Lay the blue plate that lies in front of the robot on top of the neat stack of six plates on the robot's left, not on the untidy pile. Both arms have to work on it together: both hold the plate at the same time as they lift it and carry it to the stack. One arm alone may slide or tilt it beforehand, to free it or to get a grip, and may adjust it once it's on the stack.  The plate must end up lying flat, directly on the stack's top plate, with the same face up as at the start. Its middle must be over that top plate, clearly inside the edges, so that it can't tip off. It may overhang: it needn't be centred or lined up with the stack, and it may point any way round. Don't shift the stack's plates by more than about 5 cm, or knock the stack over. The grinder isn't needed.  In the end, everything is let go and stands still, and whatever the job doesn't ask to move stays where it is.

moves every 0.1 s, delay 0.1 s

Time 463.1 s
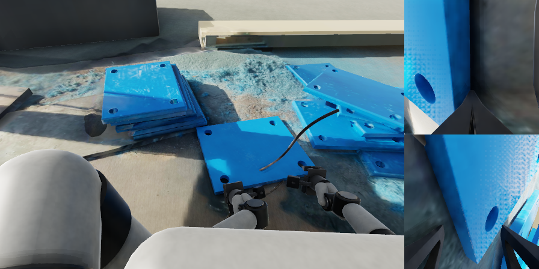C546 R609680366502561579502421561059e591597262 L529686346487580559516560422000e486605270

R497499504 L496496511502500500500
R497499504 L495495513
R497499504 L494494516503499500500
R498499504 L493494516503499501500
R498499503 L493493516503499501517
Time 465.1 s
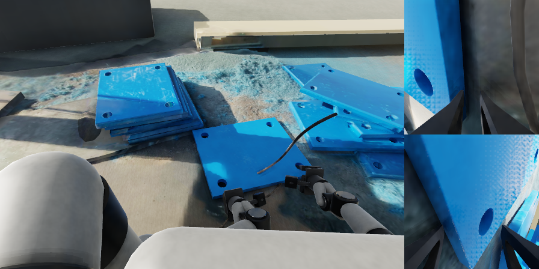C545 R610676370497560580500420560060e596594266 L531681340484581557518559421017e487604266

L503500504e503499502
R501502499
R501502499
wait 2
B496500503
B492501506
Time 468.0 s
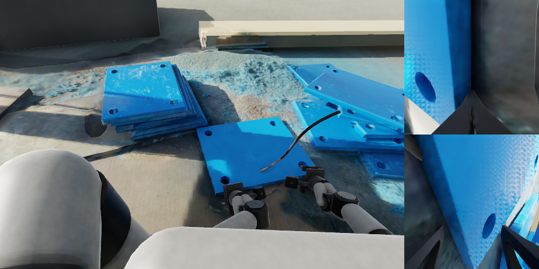C546 R607680366500560580502420560060e591597262 L529686345487580558517560422000e485606269

L495492512504500502507
L495493512504500502507
L495492512504500502507
L494493512504500502517
L494493512504500502517
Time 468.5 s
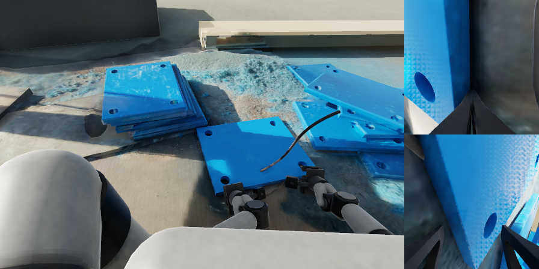C546 R608680366500561580502420561060e591597262 L529686345487580558517560421000e485606269

L495492512504500501516
L494493512504500502516
L495493512504500502516
L495492512504500502516
L494493512504500502516
L494493512504500502516
L494492512504500502516
L494493512504500502516
L495492512504500501516
L495492512504500501516
L495493512503500502516
L495493512504500502516
L495493512504500502516
L494493512504500502516
L494493512504500502516
L494493512504500502516
L494492511504500502516
L494492510504500502516
L495491510504500502520
L496491509504500502520
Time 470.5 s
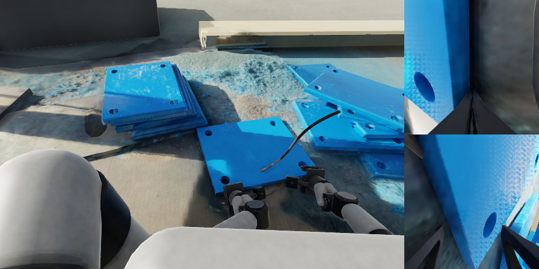C546 R608680366500560580502420560060e591597262 L529686345487580558517560422002e485606269

L496490509504500502523
L495490509504500502521
L495491509504500502523
L495491509504500502520
L495491510504500502519
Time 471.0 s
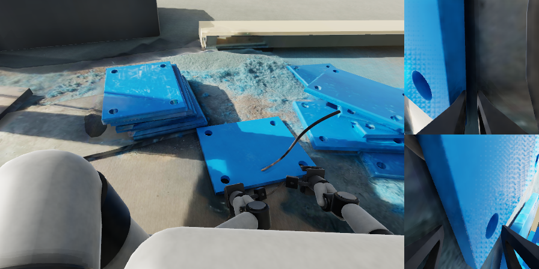C546 R608680366500560580502420560060e591597262 L530685344487580558517560422013e485606269

L495492511504500502517
L495492511504500502516
L494492511504500502516
L494492511504500502516
L495492511504500502516
L494492511504500502515
L495492511504500502515
L494493511504500502515
L494493511504500502515
L494492511504500502515
L494492511504500502515
L494492512504500502515
L495492511504500502517
R499502500 L495492510503500502517
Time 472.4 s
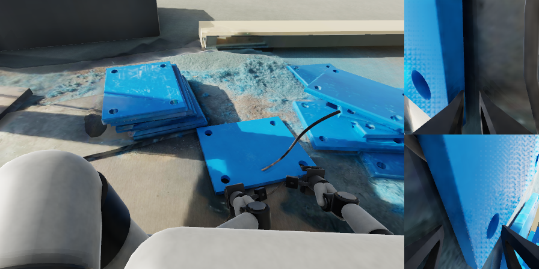C546 R608680366500560580502420560060e591597262 L530685343487580558517560422016e485606268

R499502501 L495491509504500502520
R499501502 L495491509504501502519
R499500504 L495491509504500502521
R498501504 L495491509504500502519
R497501504 L495490509504500502522
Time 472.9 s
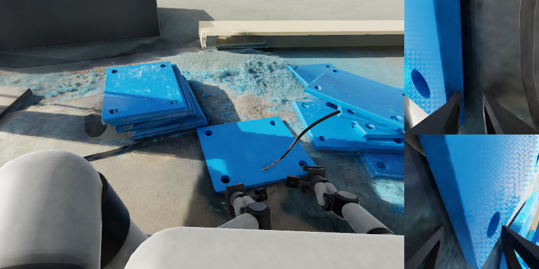C546 R609680366501561579502420561060e591597263 L530684343487580558517559421024e484606268

R497501504 L495491509504500502521
R496501505 L495491509504500502522
R496500506 L495491509504500502520
R496500504 L495492510504500502518
R497501502 L494492511504500502515
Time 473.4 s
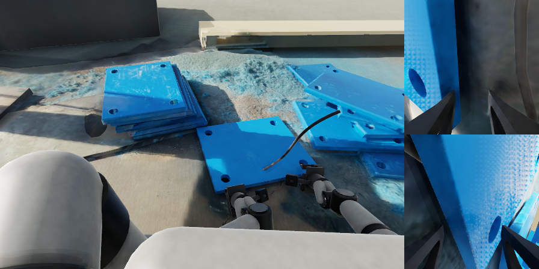C546 R608680368501561580502420561060e590596266 L530683342487580558517559421035e484607268

R498502500 L494492511504500502515
R498501500 L494493511504500502515
R498501501 L494493511504500502514
R499501500 L494493511504500502514
R498501501 L494493511504500502514
L494492511504500502514
L494492511504500502514
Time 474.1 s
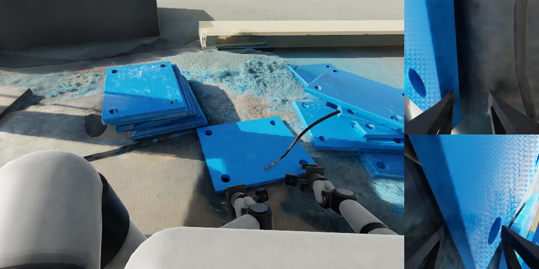C546 R608680368501561580502420561060e589596266 L530683342487580558517559421036e484607268

L494493511504500502514
L494493511504500502514
L494493511504500502514
L494493511504500502514
R499500502 L494492510504500502516
R498500505 L494491509504500502516
R499500506 L494491509504500502519
R499500505 L495491509504500502517
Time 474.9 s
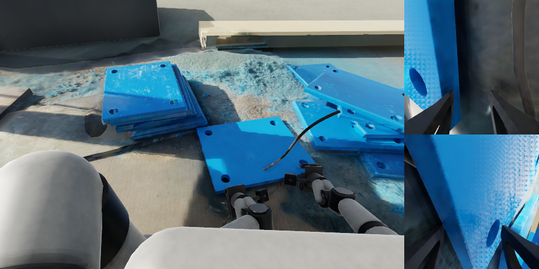C546 R608680369501561579501421561060e589596267 L531683341488580558517560421039e483607267

R498500504 L495491509504500502520
R498500504 L495491509504500502518
R499500504 L495491509503500502521
R498500504 L495491509503500502519
R498500504 L495491509504500502521
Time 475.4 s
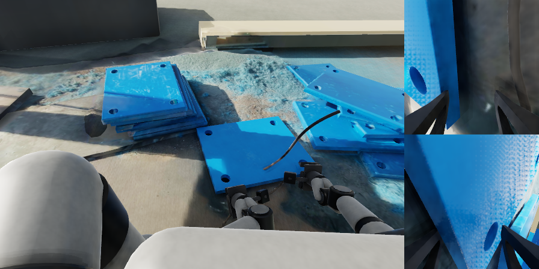C546 R608680371501561579501421561060e588595270 L531682340488581558517559421050e483607267

R499500503 L494491509504500502518
R498500504 L495491509504500502521
R498500504 L495491509504499502519
R499500502 L495492510504499502517
L494493510504500502515
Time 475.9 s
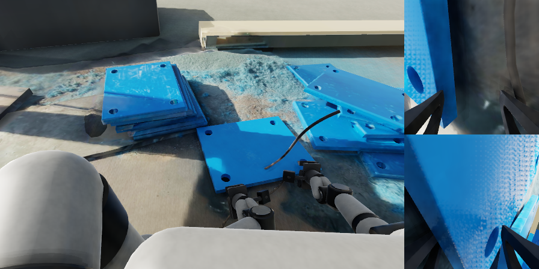C546 R607680372501561579501421561060e586595272 L531682339488581558517559421059e482607267

L494493510504500502514
L494493511504500502514
L494493511504500502514
L494493510504500502514
L493493511504499502514
L493493511504499502513
L493493510504500502513
L494493511504500502513
L494493511504499502513
L493493511504499503513
L493493511504499503513
L494493511504500502513
L493493511504500502512
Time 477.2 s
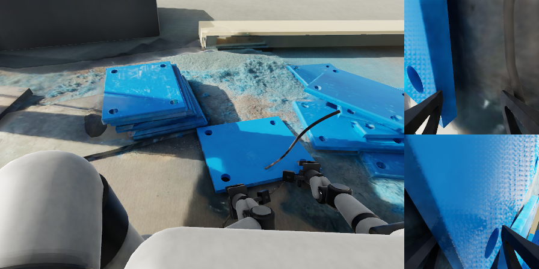C546 R607680372501561580501420561060e586595272 L531681339487581558517559421061e482607267

L494493511504500502512
R499501502 L493493511504500502512
R499501504 L494493511504500502512
R500501504500500499493 L494493511504500502512
R499502502500501499493 L494493511504500502512
R500501502500501500460 L494493511504500502512
R500500502500500500460 L494493511504500502512
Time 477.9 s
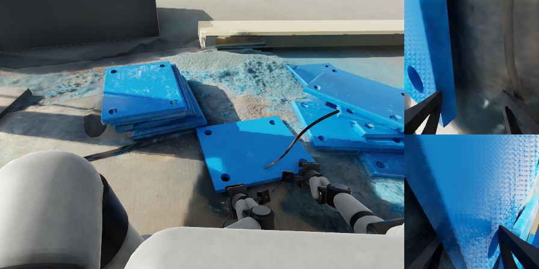C546 R607681372501561579501421561051e586595274 L531681339487580558517559421062e482607267

R500498504501500500460 L494493511504500502511
R500497504501500500460 L494494510504500502511
R500497504501500500460 L494494511504500502511
R500498504 L497497506501500501500
R501498504 L500500500498500500500
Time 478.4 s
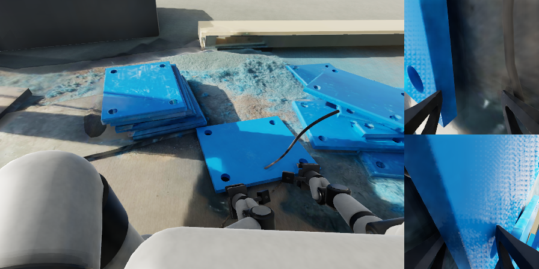C546 R607682372501561579501421561048e585595274 L531681339487580558517559421063e482607267

R500497504e499503498 L504494499
R500500500500500500490 L500500500 B500500500
R500500500 L500500500500500500496
L500501499500500500491
L500500500500500500495
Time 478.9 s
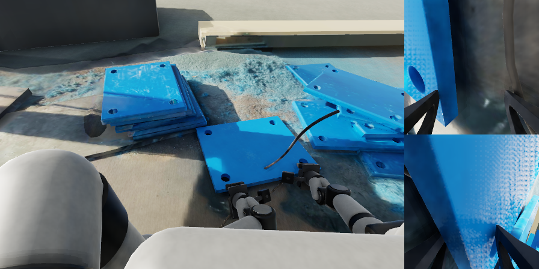C546 R607682372501561579501421561048e585595273 L531681339487581557517558420066e482607267

hold
hold
L502495500
L504489500
L507490513508502502506
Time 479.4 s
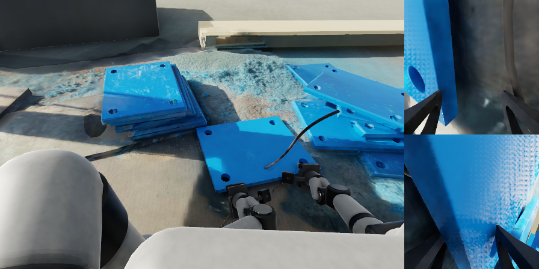C546 R607682372501561579501421561048e585595273 L532680339487582556517558420063e483606267

L508496525515503504506
L507500529517502504500
L510500522514501503500
L509498517511501502500
L508498515508502501496
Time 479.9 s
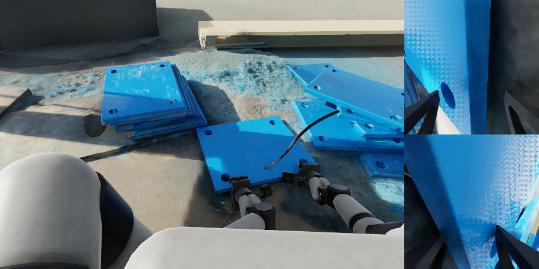C546 R607682371501561579501421561048e585595273 L534678350485566573511575435069e490605269

L505501514506502501500
L502502512505501501500
L502500511503501500495e509498502
L500500510501501500495e506500500
L500502507
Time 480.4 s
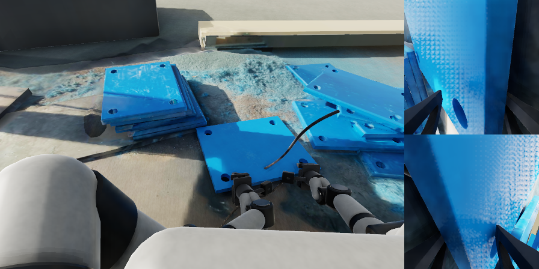C546 R607682371501561579501421561048e585595273 L535679356486560579509580441061e496602273

L500501507
L501502504501500500492
L501502502501500500492
L500501502501500500460e503503496
L500499503501500500460e502504495
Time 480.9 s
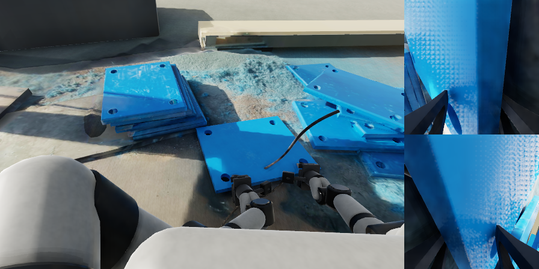C546 R607682371501561579501421561048e585595273 L536681356486561578510579440049e498601274

L500498503501500500460
L499499503500500500460
L499499503500500500460
L500498504
L500498504
L499498504
L499499503
L500499503
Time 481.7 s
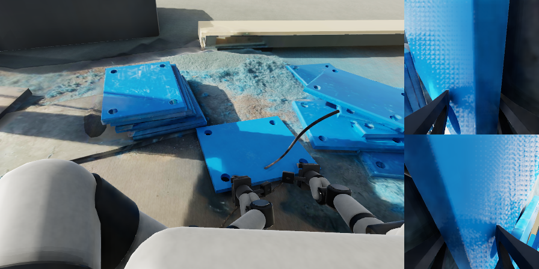C546 R607682371500561579501421561048e585595272 L536681356487561578510580440047e499602272

L500498504
L499499503
L499499503
L500499503
L500499503
L499499503
L499499503
L499499503
R499492505502499500490 L501492505501500500490
R498484509504499500490 L502485506502500499490
R497485509504499501490e504502494 L502487506e496504496
R500477510505499499490 L502480507
R499480510505500499490e507502490 L502482507e495502499
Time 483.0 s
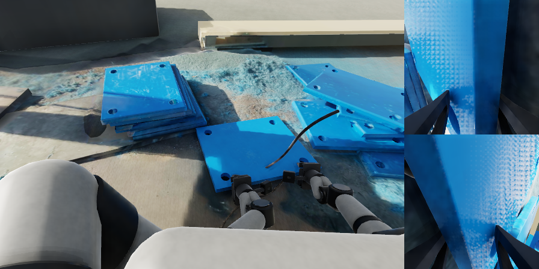C546 R607679372500561579500421561046e587596269 L536679356487561578510579440046e497603270

R500473511506500499490 L502476508504500500490
R499466512506500499460 L502470508504500500490
R499458513506499498460 L501462509504499500490
R499456514506498498460 L501459510504499500460
R498455515506498498461 L501459511504500500461
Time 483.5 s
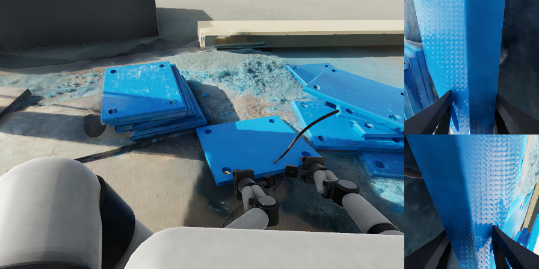C546 R607669373501559581496419559039e593596261 L537669357487561578512579440040e492605268

R499455517506499498463 L500459513504500501463
R499455518506499498465 L500458513505500501464
R498454519506499498466 L499457515505499500466
R498453520505499498467 L499457516506499500467
R497455521505499498469 L499459517506499500469
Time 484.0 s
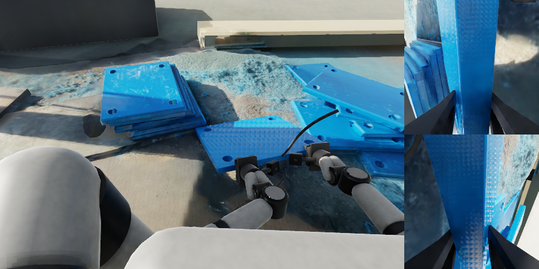C546 R606653378501557582491418557031e598593257 L536653360486560579513580441032e486604272

R498457522505499498470 L499461517505500501470
R497459522505499498471 L499463517505500501472
R497460522505498498472 L499463518506499500472e498495510
R497465520505499499473 L499469515506499500474e500497506
R499470517504499499475 L499474513504499500475
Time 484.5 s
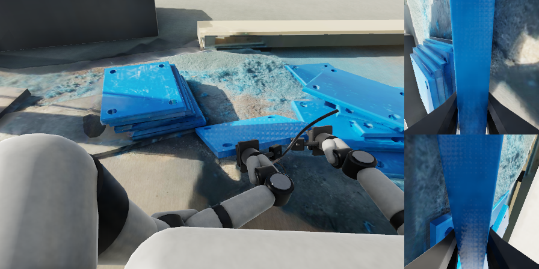C546 R605640385500556583487418555026e601590259 L535639366485557581513582444026e484601277

R500478512504500499475 L500482508503500500476
R500481510505500499476 L500485507504500500476
R500485508505500500490 L500488505504500501490
R499485507504500500490 L500489504504500501490
R500485507504500500490 L500489504504500501490e502502498
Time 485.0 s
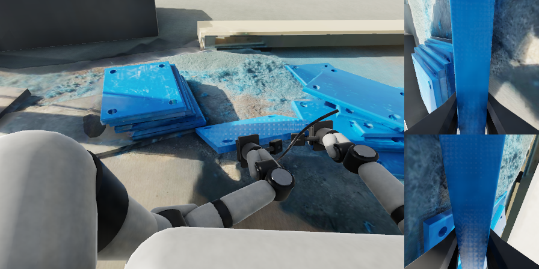C546 R605637386500556583486418556025e601589260 L535637368485558580514582444025e484600279

R500486507504500500490 L500489504504500501490
R501488506504500500490 L501492503504500500490
R501489506504500500490 L501492503503500499490
R501489506504500500490 L501492503503500500490
R501488506504500500490 L501493503
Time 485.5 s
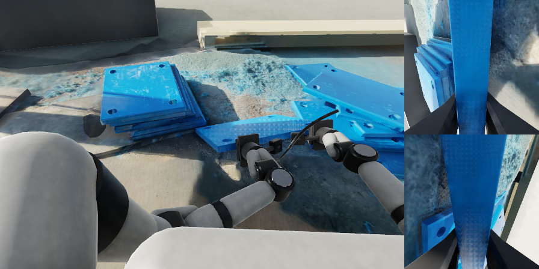C546 R605636387500556583486418555025e601589260 L535636368485557581513582445025e484600278

R502490505503500500490 L501494502
R502491505503500500490 L501494502
R501491505 L501494502
R501492504 L502495502
R501493504 L502496502
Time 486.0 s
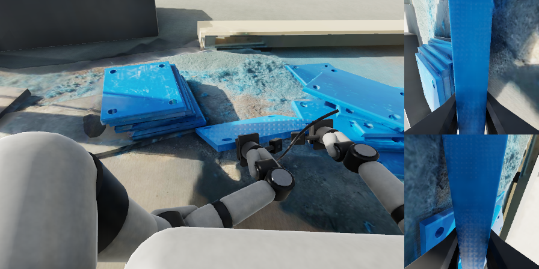C546 R604635387500555584486417554025e601589260 L535635369485556582513583446025e484600279

R501493504 L502496502
R501494504 L501496501
R501494503 L501496501
R500495503 L501497501
R501495503 L501497501
R501495503 L502497501
R501495503 L501497501
R501495503 L501497501
R500495503 L501497501
R501495503 L501497501
R501495503 L501497501
R501495503 L501497501
R498491500500501499490 L499493499500500499490
R496488498499501499490 L496490498499501499490
R492485494497502498490 L492486496497502499490
R491486492496503498490 L490486495497503499490
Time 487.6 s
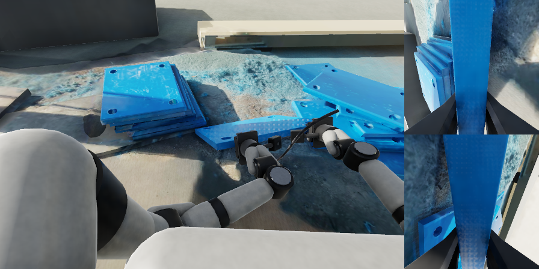C546 R603633387501556583485418556025e602588259 L533633369486558580515581444025e481600280

R488484490495503498490 L486485496496503499490e476499503
R486484489495503498490 L484485495496503499490e475499500
R483484487495503498490 L480484495495504499490
R481484486494504498490 L477484496494505499490
R477483486494504498490 L473484496494505499490e464494499
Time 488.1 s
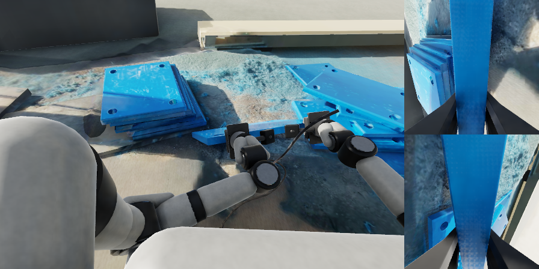C546 R595625382506564577487424564025e604588256 L525626367491566575514575435025e468597283

R475485485494504498490 L471485496494505499490e465496494
R473485484494505497490 L469486496494505500490
R472485483493505497490 L468486497494505500490
R471484484493505497490 L467486499493506500490
R470484484494505498490 L465486499493506500490
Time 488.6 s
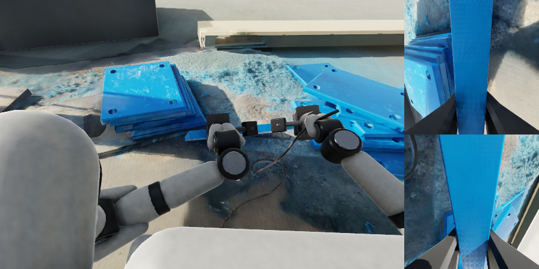C546 R582618374514573567491434574025e604587257 L511618365499575567510566426025e450593282

R469485485494505498490 L464487498493506500490
R469485485494505498490e495494518 L465487498494505500490
R471486486495505499490e496491520 L466488498494505501490
R475487487496505499490 L470489498495505500490
R484490492498503499490 L480492500497503500490
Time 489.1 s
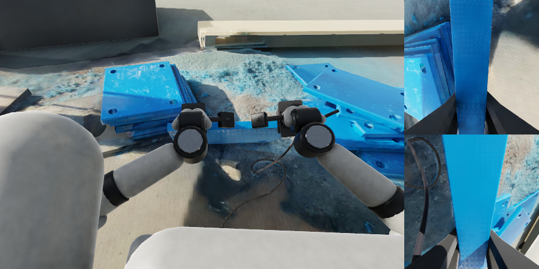C546 R567612367520581556496444583025e602585265 L495613364505582557504557418025e434586278

R488492494499503499490 L484494500498502501490e484486498
R489493494499504498490e500486515 L485494500497503500490e484485498
R487493494499503499490e502481518 L484493500497503500490
R492493497500502499490 L487495500
R496495497499502499490 L491496500499502500490
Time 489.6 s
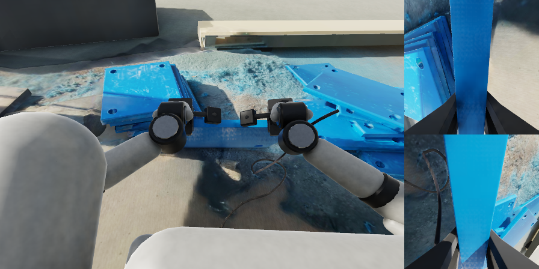C546 R559610364522583551499448585025e601580271 L487610364507585552500553415025e426580276

R496495497500503498490e501486511 L492496500
R496496497500503498490e501482513 L492496500499502500490e490488500
R497495498 L492496500e490487500
R497495498500502499490 L492495501499501500490
R498497499e500485510 L492496500498501500490
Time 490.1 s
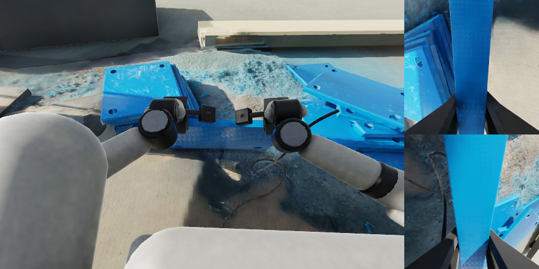C546 R556608362523585548501450587025e601574276 L484609364509586551498551414025e423577276

R499498500e501487508 L495497501
R502497502 L497498501
R504498502 L498498501
R504498502 L498498501
R504498502 L498498501
R504498502 L498498501
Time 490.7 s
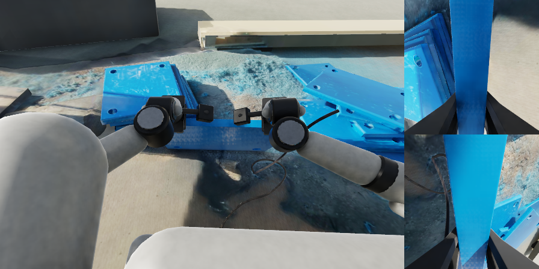C546 R555608361523585547502451587025e601571278 L483609364509586549498550413025e422576275

R503499501 L498499501
R504500501 L499499500
R504501501
R503501501
R503501501
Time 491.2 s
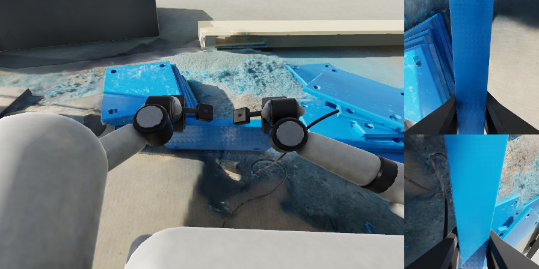C546 R555607361524584548502450587025e601571278 L483609364509587549498549413025e422576275

R503501501
R503500501
R503501501
R503501501
R502500501
R502500501e499499500 Le500499499
R503501501e499497499 Le500497498
R503501501e499496498 Le501495498
Re498495498 Le502494497
Re497495497 Le503494496
R500499502e496494496 Le504493494
Re495494495 Le504492493
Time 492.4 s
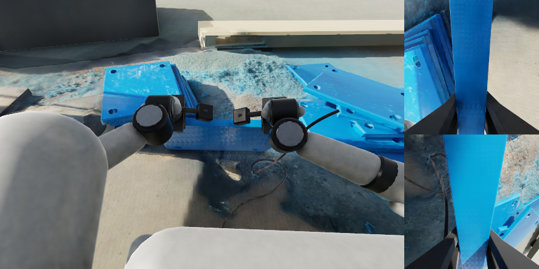C546 R555608361524584548502450586025e601570278 L483608363510587548498549413025e422575275

Re496492495 L498499502e504490493
Re496492495 L497499502e504490494
Re496492494 L497499502e504490493
Re496491495 L497498502e504489493
R500498500e496492495 L497499502e504490494
